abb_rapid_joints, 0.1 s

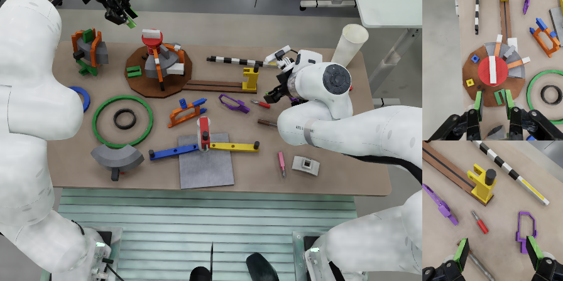R joints 18 -17 4 -156 2 173 -19, 485 -217 133, 52 19 -83, 60 -78 20, 82. L joints -33 19 38 -86 -42 97 104, 642 253 251, -1 -50 -87, -100 3 0, 38. Camera -150 0 1036, 44 0 -90, 2 -100 1
T_ROB_R: MoveAbsJ [18.0,-17.2,4.4,-156.1,2.3,173.1,-18.6], vmax, fine, tool0;
T_ROB_R: g_MoveTo 81.9;
T_ROB_L: MoveAbsJ [-33.5,19.0,37.5,-86.1,-42.5,97.3,104.2], vmax, fine, tool0;
T_ROB_L: g_MoveTo 38.0;

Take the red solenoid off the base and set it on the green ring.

T_ROB_L: MoveAbsJ [-34.2,19.0,36.6,-88.5,-42.7,100.0,104.7], vmax, fine, tool0;
T_ROB_L: g_MoveTo 38.4;
